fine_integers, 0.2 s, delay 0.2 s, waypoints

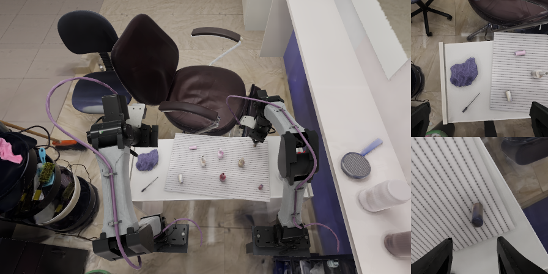R 398 -165 82, -2 -1 -100, 87 -50 -1, 39. L 274 273 317, 47 0 -88, -1 -100 -1, 90. Camera -82 35 974, 47 3 -88, 3 -100 -2
39832,-16475,8234,27178,15722,-311,3856,27388,27267,31699,-30430,230,-7641,8960

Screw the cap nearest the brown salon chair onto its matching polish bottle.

40032,-16470,8034,27289,15591,-219,3751,27377,27264,31696,-30433,230,-7635,8960
